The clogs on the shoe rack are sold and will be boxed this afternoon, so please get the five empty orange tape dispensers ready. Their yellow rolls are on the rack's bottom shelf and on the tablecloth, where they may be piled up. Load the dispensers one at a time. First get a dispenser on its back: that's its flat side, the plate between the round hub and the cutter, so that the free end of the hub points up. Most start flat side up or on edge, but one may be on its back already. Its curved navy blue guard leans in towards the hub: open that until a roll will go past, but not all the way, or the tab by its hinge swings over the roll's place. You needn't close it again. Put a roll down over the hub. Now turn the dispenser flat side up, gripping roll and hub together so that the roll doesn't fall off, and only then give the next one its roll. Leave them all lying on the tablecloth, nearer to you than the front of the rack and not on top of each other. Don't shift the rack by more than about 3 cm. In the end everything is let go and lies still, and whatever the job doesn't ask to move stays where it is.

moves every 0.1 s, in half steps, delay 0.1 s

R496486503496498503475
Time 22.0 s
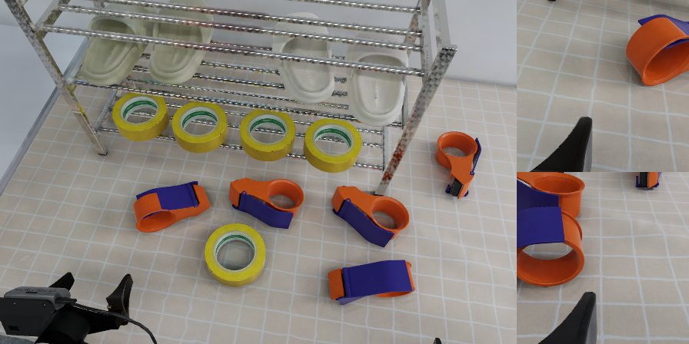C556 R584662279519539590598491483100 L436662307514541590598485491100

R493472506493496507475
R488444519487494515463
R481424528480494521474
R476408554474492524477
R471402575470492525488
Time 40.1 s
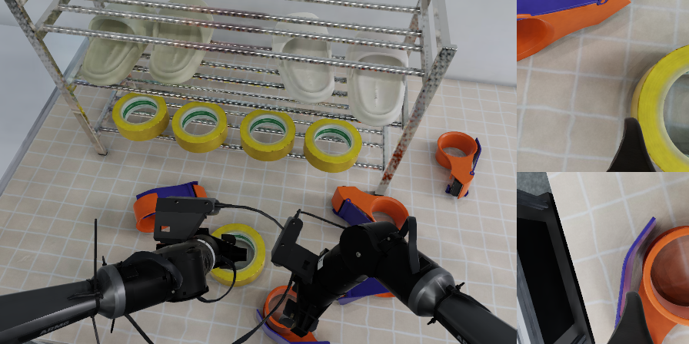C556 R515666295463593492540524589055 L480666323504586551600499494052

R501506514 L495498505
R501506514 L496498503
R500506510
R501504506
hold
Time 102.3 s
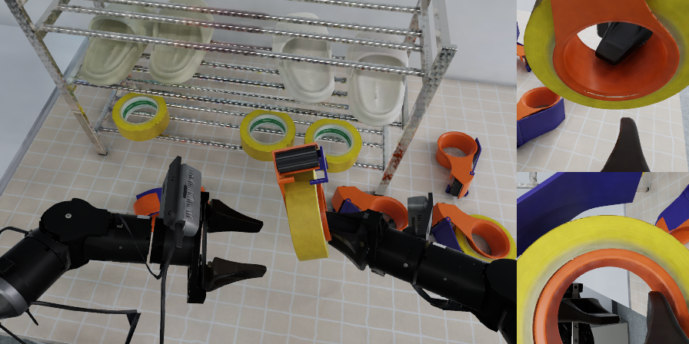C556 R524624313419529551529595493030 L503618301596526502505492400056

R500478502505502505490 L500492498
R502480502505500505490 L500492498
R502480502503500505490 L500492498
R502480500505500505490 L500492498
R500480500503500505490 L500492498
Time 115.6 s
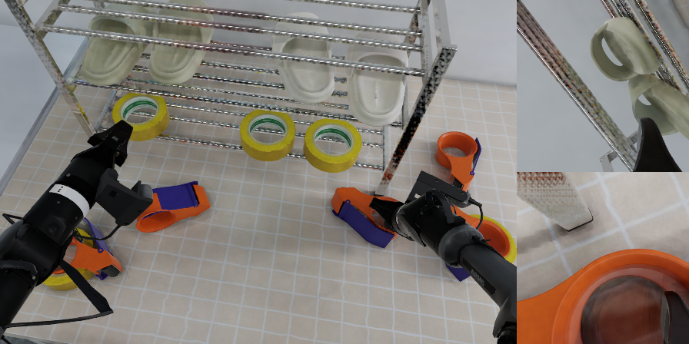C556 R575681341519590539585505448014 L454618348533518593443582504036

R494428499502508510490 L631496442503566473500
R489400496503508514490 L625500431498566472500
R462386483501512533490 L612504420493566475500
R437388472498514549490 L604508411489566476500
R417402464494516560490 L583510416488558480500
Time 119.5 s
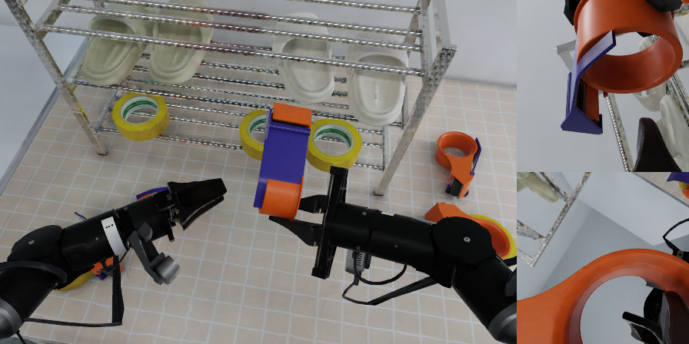C556 R507621316412529539482556419014 L490617322589504545482595526036

R499472494504500507490 L520504508503488493500
R499470494504500507490 L527506513503484493500
R499470494504500507490 L532510516503480493500
R499472494504500507490 L532512516500480492500
R499470494504500507490 L532508516501482494500
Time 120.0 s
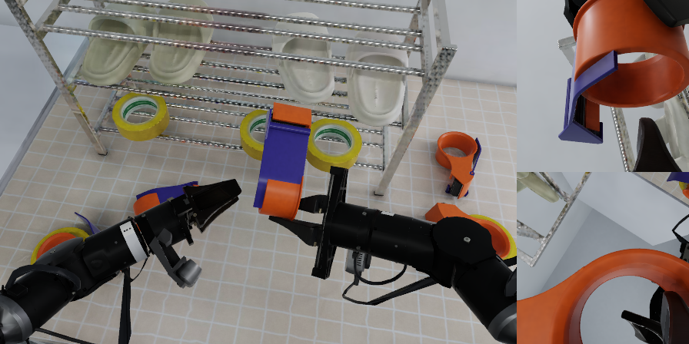C556 R507621316412529539482556419014 L496619323585499552485595526036

R499470494504500507490 L532502516503486493500
R499470494504500507490 L534498515504490497500
R499472494504500507490 L538498515502494500500
R499470494504500507490 L535494513
R497476495503498505490 L533490512
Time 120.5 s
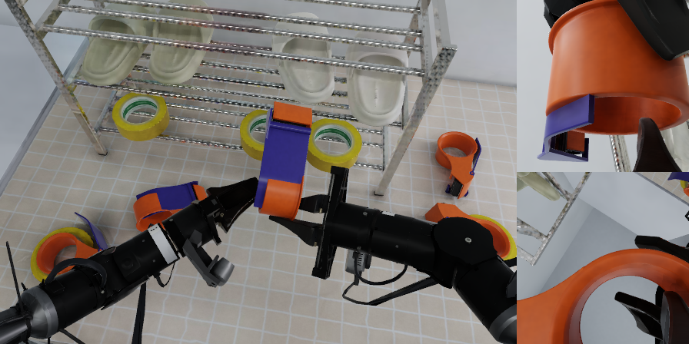C556 R507621316412528539482556419014 L502621325582498557486596524036

R497478496503498505490 L528490508
R497480496503498505490 L524490505
R497480496503498505490 L517490503504498499464
R497480496503498505490 L511488502504500499464
R497478496503498505490 L504490501502500500480
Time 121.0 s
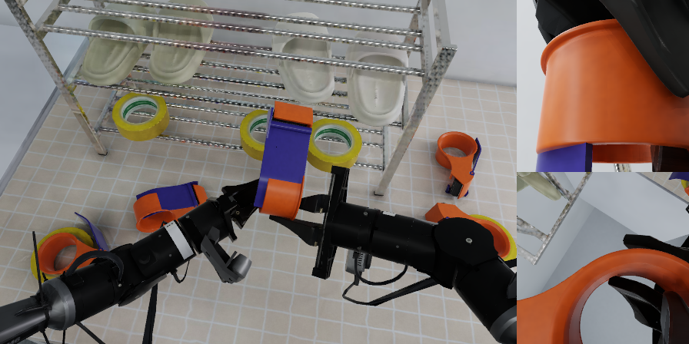C556 R508621316412528540481556419014 L507620327582497557486596525015

R497476495503498505490 L502498502500500500491
R497476495503498505490 L502498502500500502491
R497476495503498505490 L502498502500500502491
R497478495503498505490 L502498502
R497478495503498505490 L502498502
R497478495503498505490 L504498501
R497478495503498505490
R497486495501498504525 L502490502502500498491
R497492495500498502525 L502482502503500495491
R502494491500496502518 L502482502
R506500491 L502480500505500495491
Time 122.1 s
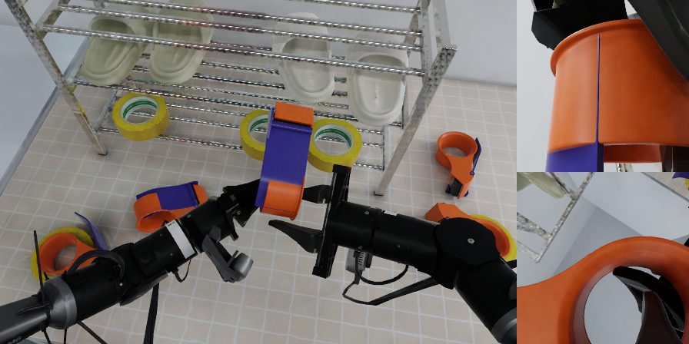C556 R508620317412527540481557420037 L507620327582497557486596525010

R520500486 L498482498505500495491
R533502481 L493482497505500495491
R547504478 L485482499505500495491
R557508480 L480482500505502495491
R543536489504492479526 L483480497505502495491
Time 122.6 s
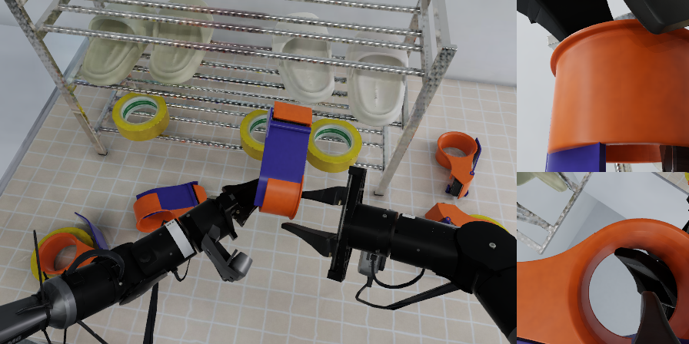C556 R514617314412525540480557420037 L506621328581498558485596524010

R526564497511488463526 L492476491507502493491
R518584500518482449518 L496472491507502493491
R519594504521480443507 L498472490507502493491
R524596509524478440500 L496486478504502501491
R527594513526478439500 L493500465502502510491
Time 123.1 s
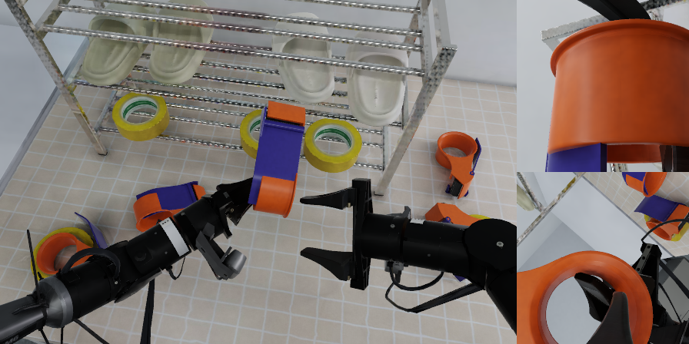C556 R519630312418546533509568428068 L505622328581499558484596524010

R532590518526476439500 L483530438497504527491
R535586519526474439500 L473552420496506542491
R539580521527472441500 L456572407494508550491
R541576522529470443500 L445584403493510555491
R544568526529470443500 L435590403493512557491
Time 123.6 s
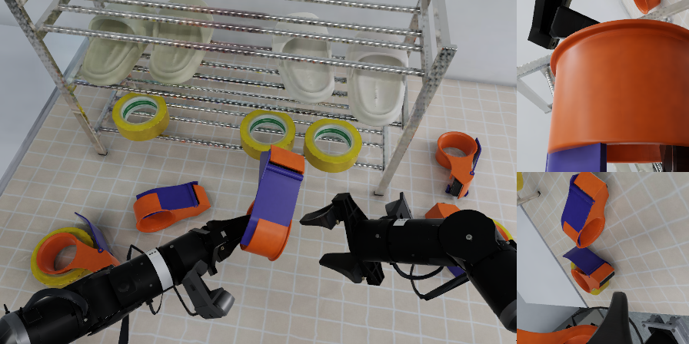C556 R525644315434569530549569447068 L498635312580527554457588519010

R544564528529468443500 L426592407493512557491
R545558531529466443500 L421592424496514558491
R546554533529466445500 L422592437498514560491
R544548536528464445500 L451574481504510560491
R543544538528464445500 L478556523508502560491
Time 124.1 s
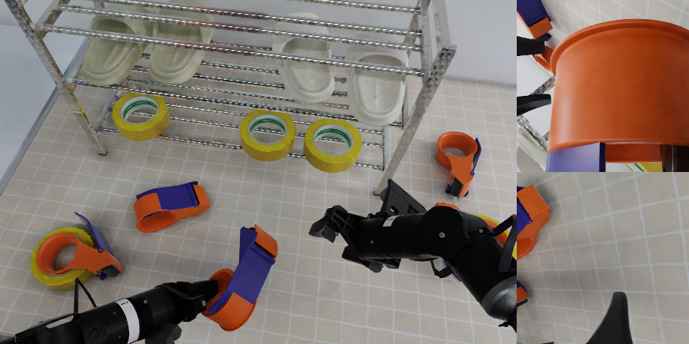C556 R533654319455583532581553476068 L482655297563562546424562519010

R543538540528462445500 L512536569520498559491
R541534542528460447500 L534526595526498558491
R538528545528460447500 L550528606531500553491
R536524548528460449500 L555532609532502548491
R532518548528458449500 L552534593530504537491
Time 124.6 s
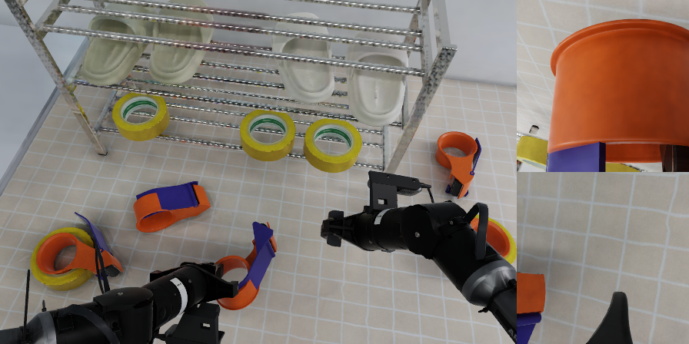C556 R540659326474589537596526505068 L485665312533576556406524523010

R529516549526456450500 L545534581526506529491
R525510550526456448500 L534530558521504520491
R521508553526456448500 L527528543517504513491
R517504554526454450500 L518524529512502508491
R513502554526454450500 L512522520509502504491
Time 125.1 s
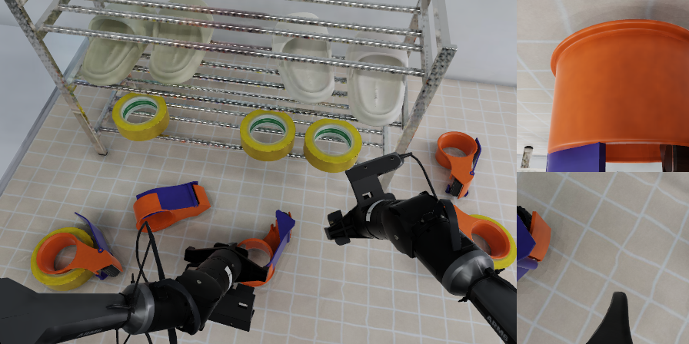C556 R545660335493587549591486538068 L493677325521574564404502528010

R507498554524454450500 L509516512506502501491
R501496553524454450500 L506512509504504501491
R496494552522452450500 L503510505
R492494553523452452500 L502512502
R486492552523452452500 L502506500
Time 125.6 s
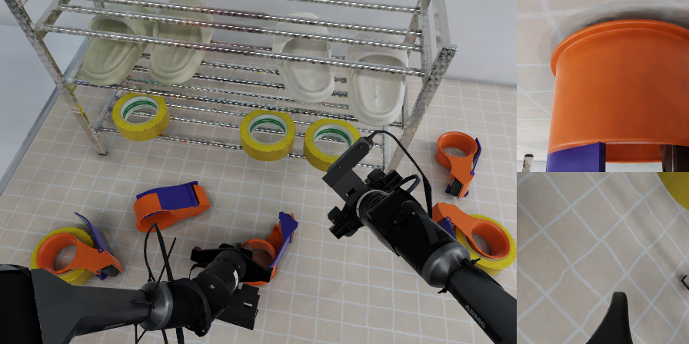C556 R546658344503580560568455558068 L495680326520573565404501529010

R481492549523452452500 L500504498
R475490546520452451500 L498504498500502502529
R472490544520452451500 L496504499498502502529
R473492538516458458500 L496504499499502504521
R474496532514464467500 L498504498
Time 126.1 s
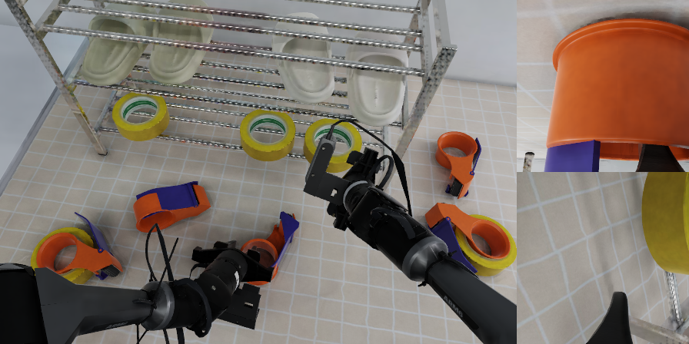C556 R543655352506570572529430565068 L495680327521573565404502529035

R479500525509474476500 L497484496502502502500
R481502518509480482500 L499464494504500499500
R486504513505484487500 L499440486501492496500
R488506511504488489500 L499424478497484495500
R489508506503492493500 L509434474487468488512
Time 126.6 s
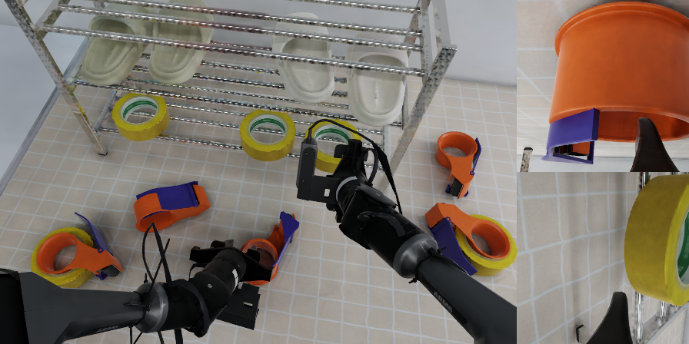C556 R540654356505564576509423564068 L495676325520573566404503526038

R491510506501494496500 L515452474480454484512
R493510504 L520466478475446479506
R493510504 L522476479475444479500
R493510504 L519486482478452482500
R493510504 L515490485483460485500
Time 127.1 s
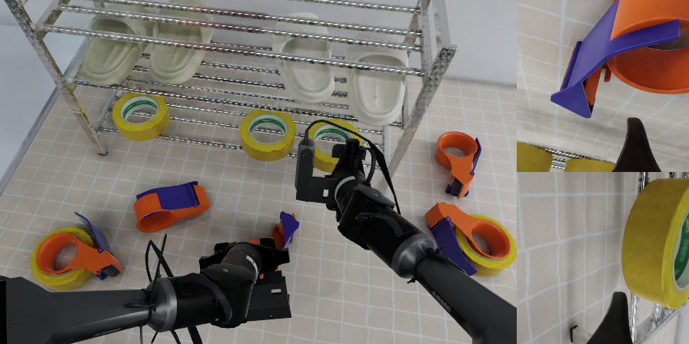C556 R540653356505564577506423563068 L500667322508580560402519488049

R493510504 L510492488488470490500
R495512503 L508492488490478492500
R495508503 L506494491493486495500
R496504503 L506494491495490497500
R498504500 L505496493496496499500
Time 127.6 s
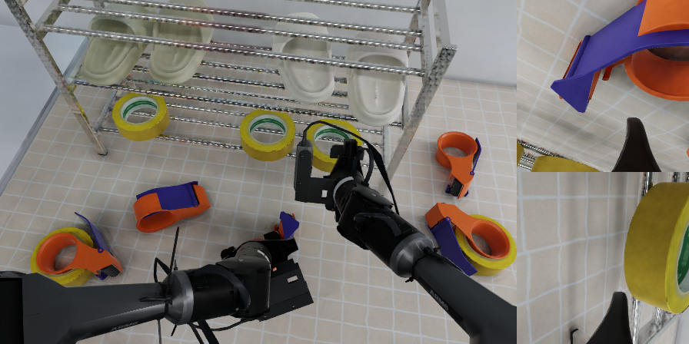C556 R539654357504564577505423563068 L501666321504583556407523472049

R498504500 L503496493
R498504500 L501498496
R498504500 L502498498
R498504500 L502496498
R498504500 L502496498
R498504500 L502496498
L500496498
L500496498
hold
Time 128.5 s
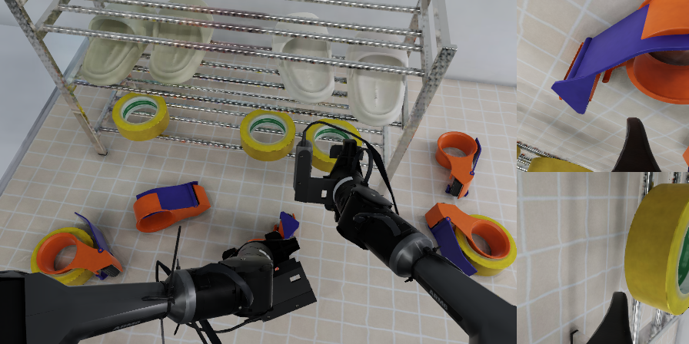C556 R539654357504564577505423563068 L502666320503584555407523470049

hold
hold
hold
R502512510 L505510505500498502500
R502524520 L507522515
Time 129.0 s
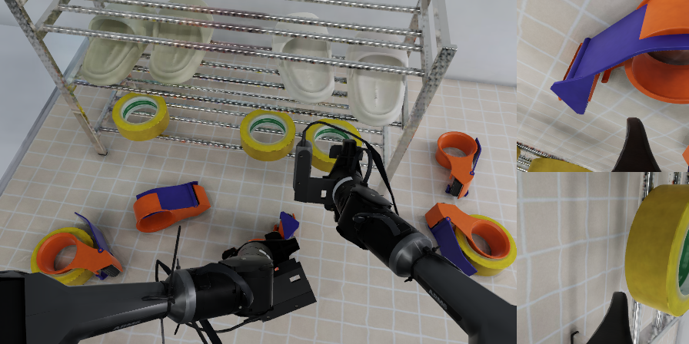C556 R539655357504564577505423563068 L502666320503584554407522470049

R505538536498502498500 L510536518501496504500
R509544545 L511544522
R514540546 L506540519500498502500
R515532544 L505536513
R512522536502504500500 L502528510
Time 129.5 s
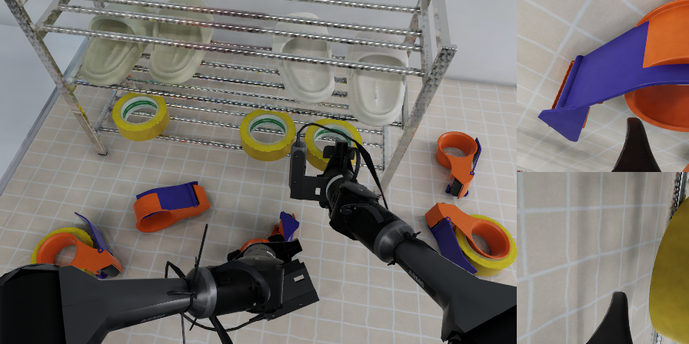C556 R539665364504565576503424565068 L503673322499585553407519468049

R510514531 L499526506
R511510524 L501518504502506502505
R513506522 L503508504502512502505
R512504518500502500460 L509506502502526502514
R511502514500502500460 L515506501502538502512
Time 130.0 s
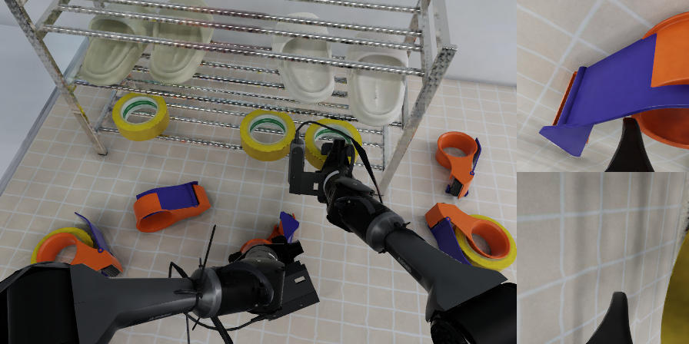C556 R539668369505565576504424565054 L504676322501585553406519472060

R510498510500502500460 L520506500502546502517
R509504502500502500460 L520504498500548500512
R511504502500502498460 L522504496500550500517
R511504502500502498460 L519506494500550500512
R509496504 L515504495500534500506
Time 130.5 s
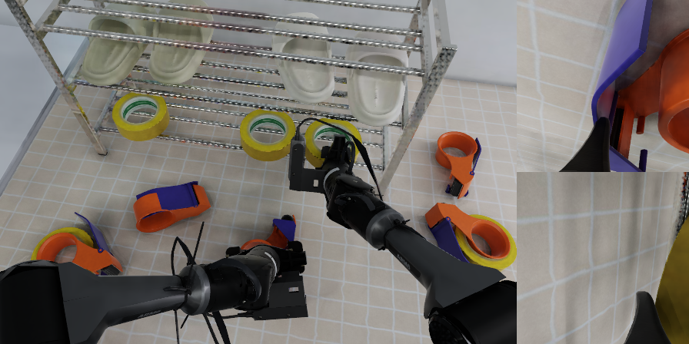C556 R539667370505564577504423564043 L508677322518585550402518504087

R507486507502500500490 L507502496500518498500
R506478509504500501490 L500496498500506498487
R506470511506500501490 L498494498500502498487
R506472509506500501490 L498480500499498496494
R506474509506500501490 L500464502
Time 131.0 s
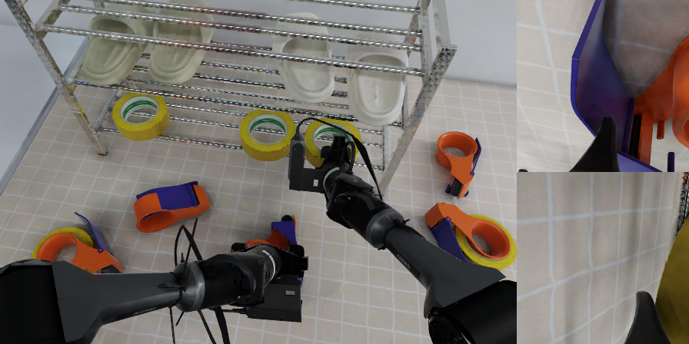C556 R539667370505564577504423564043 L509676322521585548402518512076

R506476509 L494440501493488487500
R506476509 L486424503486480480500
R506476509 L472434502478470472475
R507478507 L462448504472462465475
R507478507 L456462505472458461487
